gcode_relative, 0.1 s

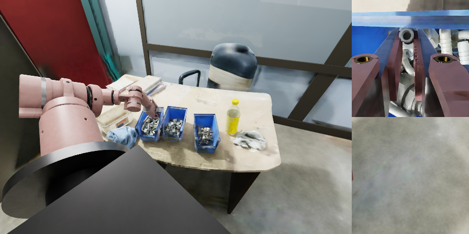R 583 -455 10, 75 0 -66, 2 -100 2, 81. L 470 622 87, 46 18 -87, -69 -54 -48, 8. Base. Head 44 42. Camera 42 39 724, 53 53 -67, 70 -71 -1

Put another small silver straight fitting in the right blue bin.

T2 G91 G1 X-2.7 Y-2.1 Z5.8 A-0.1 B-0.1 C0.0 S0.0
